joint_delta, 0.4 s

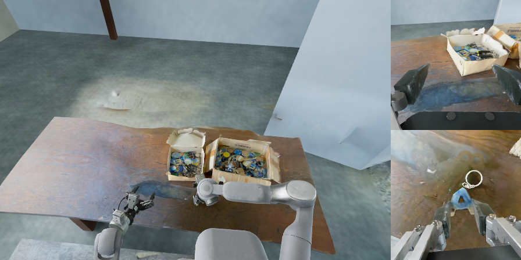R joints -144 -72 108 102 159 -27 69, 435 71 74, 23 11 -97, 44 -90 0, 33. L joints 96 -60 -72 -135 -41 33 23, 420 338 199, 93 -25 -26, -26 -97 0, 88. Camera -52 79 1188, 67 4 -74, 9 -100 3

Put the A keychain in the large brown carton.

R522534508486512447494467
